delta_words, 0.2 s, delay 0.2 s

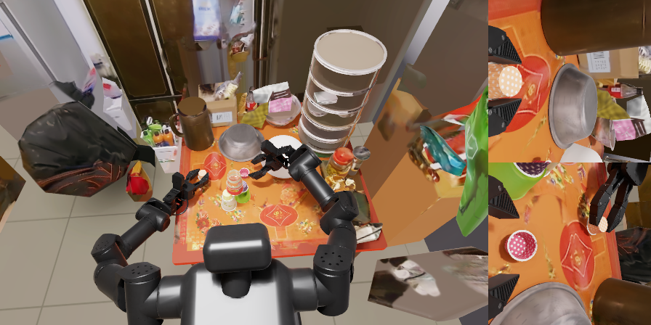R 14 1157 765, -70 70 14, 20 0 98, 72. L -228 1183 761, 41 35 84, 90 0 -44, 45. Camera 1224, -2 82 57, 100 2 0

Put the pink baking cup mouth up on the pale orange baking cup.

R right 0 tipaway 0 close 1 L right 25 up 89 near 11 cw 3 tipleft 1 close 2
